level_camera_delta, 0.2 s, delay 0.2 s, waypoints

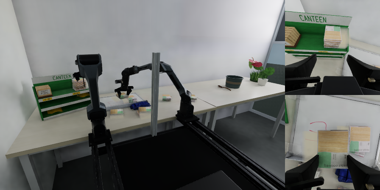R -157 433 1113, -15 95 26, 84 -1 55, 69. L -421 254 987, -51 63 59, 76 -1 65, 87. Camera 519, 0 36 93, 100 -1 0

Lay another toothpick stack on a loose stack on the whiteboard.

R565520580499499501488 L500499500499500499501
